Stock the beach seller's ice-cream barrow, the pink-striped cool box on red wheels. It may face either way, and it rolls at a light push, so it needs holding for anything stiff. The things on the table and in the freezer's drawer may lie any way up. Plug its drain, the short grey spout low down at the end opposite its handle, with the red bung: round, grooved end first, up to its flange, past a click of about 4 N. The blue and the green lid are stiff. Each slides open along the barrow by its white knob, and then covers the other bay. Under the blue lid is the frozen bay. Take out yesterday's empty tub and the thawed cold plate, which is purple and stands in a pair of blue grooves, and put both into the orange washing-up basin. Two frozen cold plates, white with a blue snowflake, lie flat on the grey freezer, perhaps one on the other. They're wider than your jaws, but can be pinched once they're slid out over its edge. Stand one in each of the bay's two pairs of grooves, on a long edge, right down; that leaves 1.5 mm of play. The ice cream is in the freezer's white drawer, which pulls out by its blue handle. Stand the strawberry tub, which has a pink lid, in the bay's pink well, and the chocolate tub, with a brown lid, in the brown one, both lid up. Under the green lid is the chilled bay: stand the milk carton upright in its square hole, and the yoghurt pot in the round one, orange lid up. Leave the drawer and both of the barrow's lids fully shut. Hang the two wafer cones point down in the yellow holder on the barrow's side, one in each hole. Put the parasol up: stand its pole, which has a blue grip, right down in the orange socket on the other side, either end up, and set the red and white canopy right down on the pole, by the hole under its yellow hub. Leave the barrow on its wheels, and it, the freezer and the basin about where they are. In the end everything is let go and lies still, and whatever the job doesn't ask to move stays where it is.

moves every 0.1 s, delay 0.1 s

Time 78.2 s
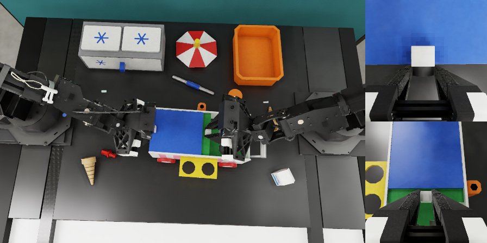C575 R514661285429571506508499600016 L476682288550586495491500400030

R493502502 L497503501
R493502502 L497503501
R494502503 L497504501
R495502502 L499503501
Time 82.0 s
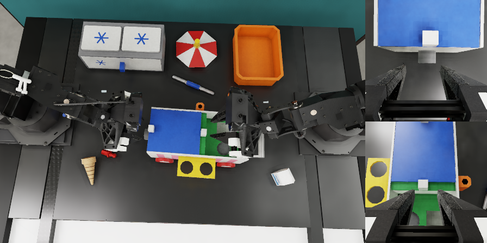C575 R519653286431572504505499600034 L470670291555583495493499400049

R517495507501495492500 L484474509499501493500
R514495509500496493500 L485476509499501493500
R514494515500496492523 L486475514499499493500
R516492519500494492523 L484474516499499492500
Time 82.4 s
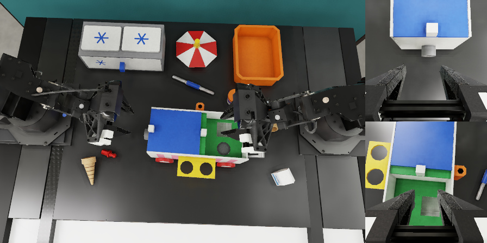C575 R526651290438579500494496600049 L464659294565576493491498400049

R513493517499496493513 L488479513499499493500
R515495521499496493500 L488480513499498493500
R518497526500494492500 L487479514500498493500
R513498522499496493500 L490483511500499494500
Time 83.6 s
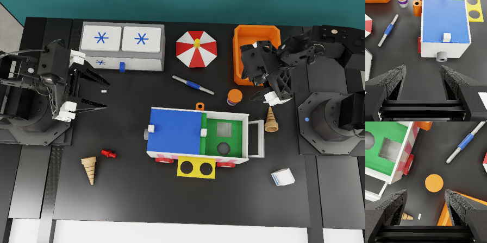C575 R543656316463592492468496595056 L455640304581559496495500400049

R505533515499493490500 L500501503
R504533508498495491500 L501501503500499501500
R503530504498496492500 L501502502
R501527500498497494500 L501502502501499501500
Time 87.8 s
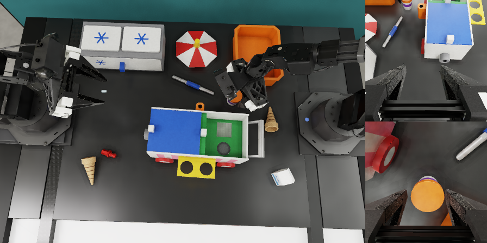C575 R541687319478597488458501591043 L454639305581558497497500400049

R500500500500499501460
R501500500500500500460
R500500500500500500460
R501500500500500500460
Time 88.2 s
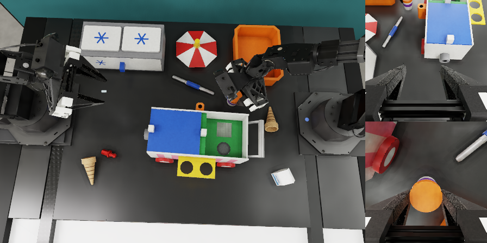C575 R541687319477597488457501590042 L454639305581558497497500400049

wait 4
R501485500
R501471500
R498450499500497501490
R494435499501493502490
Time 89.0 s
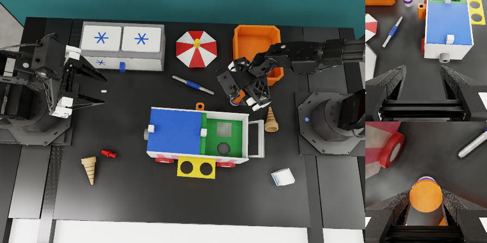C575 R542680319479597487456502590042 L454639305581558497497500400049

R492429490501488502490
R491428482501485502490
R488433469500482503490
R486437462500481503490
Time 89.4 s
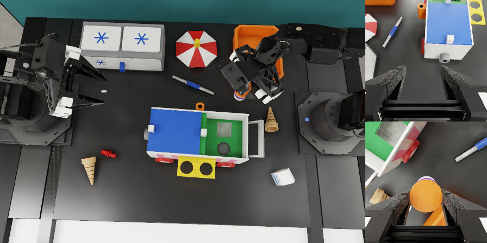C575 R540658313482597484442503581042 L454639305581558497497500400049

R485452459500482503490
R486464460500484502490
R486472462500486502490
R489481473500490501490
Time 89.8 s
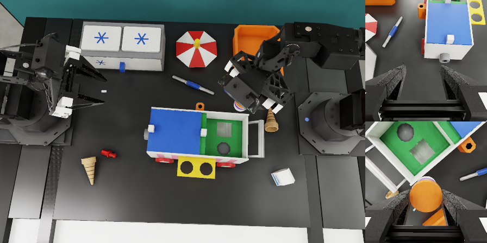C575 R536646299485597480426502568042 L454639305581558497497500400049

R488488471500489501490
R487492467500488501490
R485494460499485501490
R489494472499489502490
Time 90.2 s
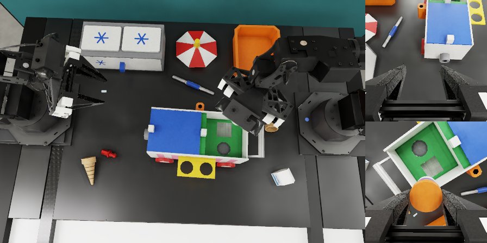C575 R533644288488597478417502556042 L454639305581558497497500400049

R489500474499488502490
R488507471499485502490
R489511473499483502490
R491512479499485502490
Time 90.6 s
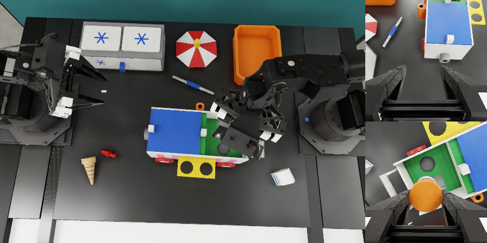C575 R531647279492597476409503541042 L454639305581558497497500400049

R493516490499491501490
R494522496499495501490
R496528498
R497527498
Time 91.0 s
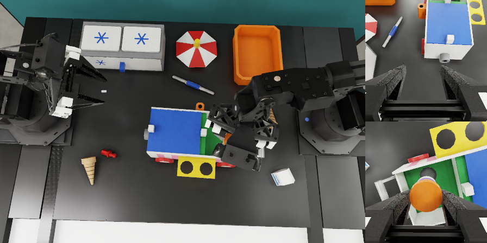C575 R530654277493597475405502533042 L454639305581558497497500400049

R498523499
R497517499
R498514499
R498511499
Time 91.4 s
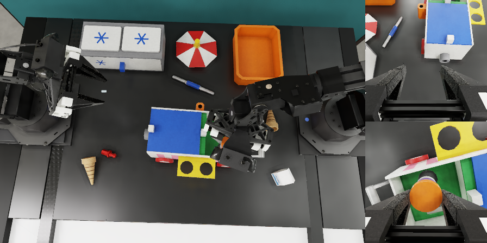C575 R530662277493597475405502533042 L454639305581558497497500400049

R497509499
R497509499
R497508499
R498507499
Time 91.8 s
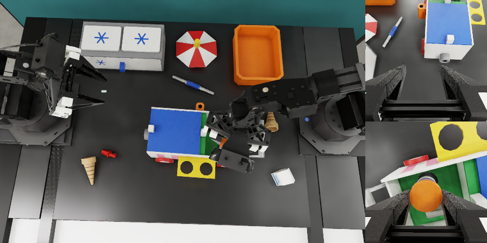C575 R530666277493597475405502533042 L454639305581558497497500400049

R498508499
R498505499
R498502499
R497499499
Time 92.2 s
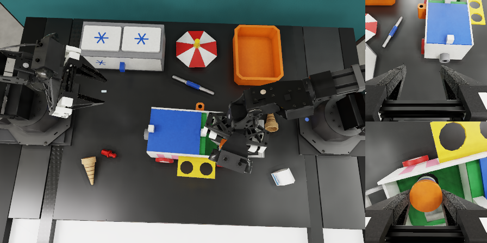C575 R530667277493597475405502533042 L454639305581558497497500400049

R498499499
R498499499
R498499499
R498499500
R498498500
R498498500
R498498500
R498498500
R498499501
hold
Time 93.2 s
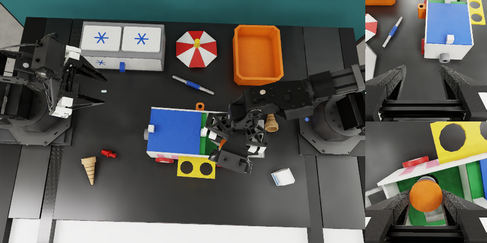C575 R529667277493596475405502532042 L454639305581558497497500400049

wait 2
R500503500
R501506500
R502509500
R503512501
R504510501
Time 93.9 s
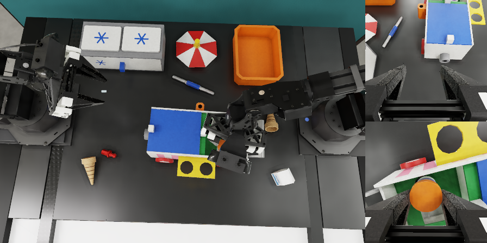C575 R529669277492596474405500532042 L454639305581558497497500400049

R503510501
R502511501
R503510501
R505510501
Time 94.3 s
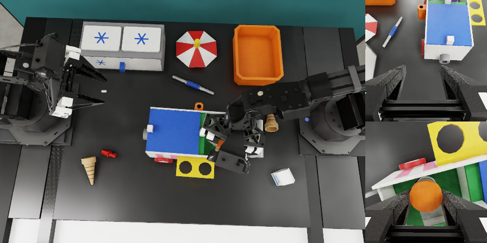C575 R527669277490596474406499533042 L454639305581558497497500400049

R506510501501500497490
R507510501501500496490
R507510501501500497490
R506510501501500497490
R506509501501500497490
R507510501501500496490
R507510501501500496490
R507510501501500497490
R506510501501500497490
R507510501501500496490
R507510501501500496490
R507510501501500497490
R505508501
R503506501
R503501501
R504496501
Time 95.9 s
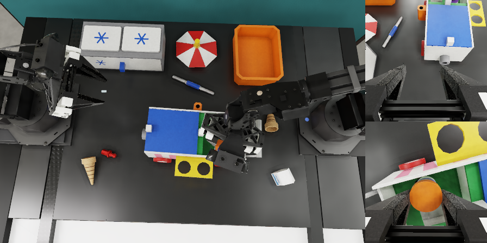C575 R527669277491596474405500532042 L454639305581558497497500400049

R506494500
R506491501
R504492500
R502493500
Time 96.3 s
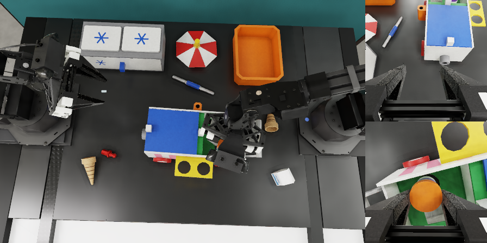C575 R529669277494596475405502532042 L454639305581558497497500400049

R501494500
R501494500
R501494500
R501496500
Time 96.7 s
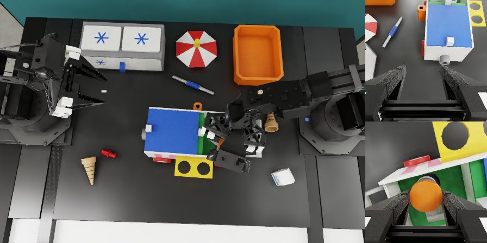C575 R529667277493596475406501533042 L454639305581558497497500400049

R501498499
hold
hold
hold
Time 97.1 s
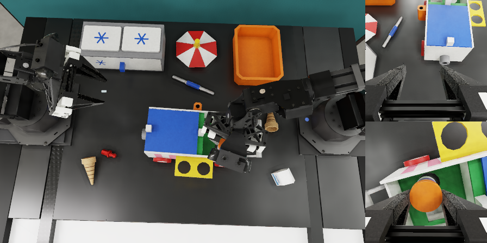C575 R529667277493596475406501533042 L454639305581558497497500400049

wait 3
R501502500500500499490
R501504500
R498505501
R495505500
R496505501
R496504501
R497503501
R497503501
R497503501
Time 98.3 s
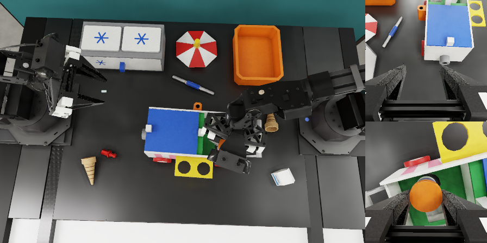C575 R529668277493597475406502533042 L454639305581558497497500400049

R497502501
R498501500
hold
hold
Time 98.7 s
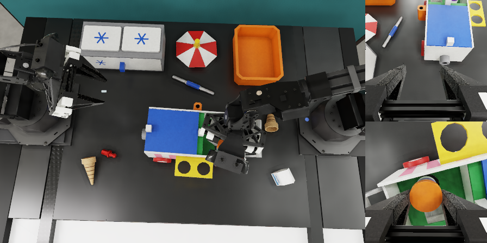C575 R528668277493597475405502533042 L454639305581558497497500400049

hold
hold
R499501502
R498501501
R498501501
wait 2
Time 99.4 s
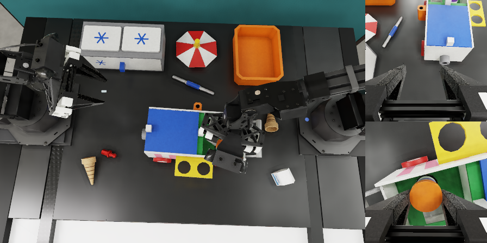C575 R528669277493596475405502533042 L454639305581558497497500400049

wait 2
R502502501
R504504501
R504507501
R504509501
R504508500
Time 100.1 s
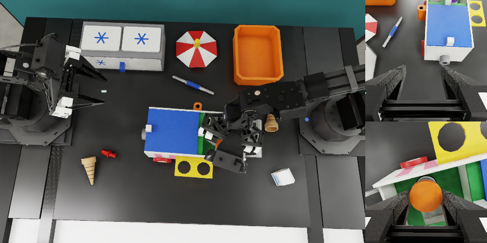C575 R527670277492596475405501533042 L454639305581558497497500400049

R503509500
R500508500
R501507500
R502504500
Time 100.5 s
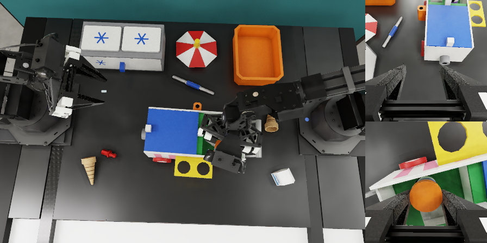C575 R527672277493596475405501533042 L454639305581558497497500400049

R502502500
R502502500
R502502500
R502502500
R502502500
R502501500
R502502500
R502501500
R501501500
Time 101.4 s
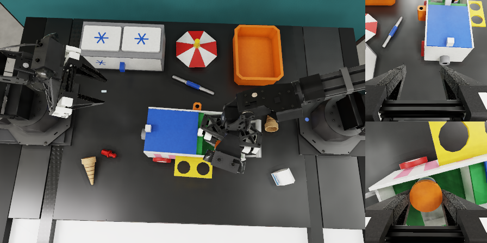C575 R528672277493596475406502533042 L454639305581558497497500400049

hold
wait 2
R500500500500500500514
R500500500500500500509
R500500500500500500507
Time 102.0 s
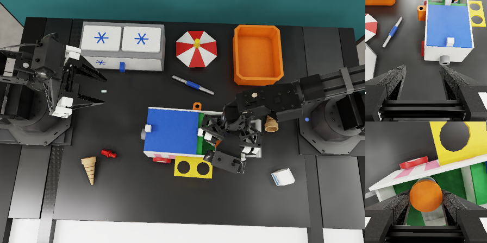C575 R528672277493596475406502533050 L454639305581558497497500400049

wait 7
R498498500
R496496500500500502500
R497482503
R499468507
R502461508501505501500
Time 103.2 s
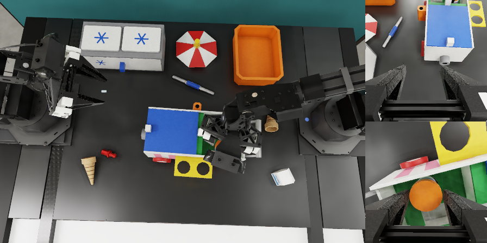C575 R528670278494597475405502532050 L454639305581558497497500400049

R504460507502510500500
R516468499503515499500
R527473493504517498500
R526481490504512498500
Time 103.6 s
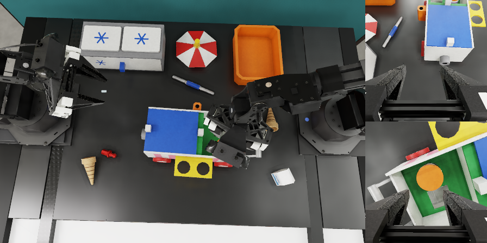C575 R534659278493598480414504550050 L454639305581558497497500400049

R529487487503510498507
R533490485503512498507
R537490482503513498500
R527493486503508499500
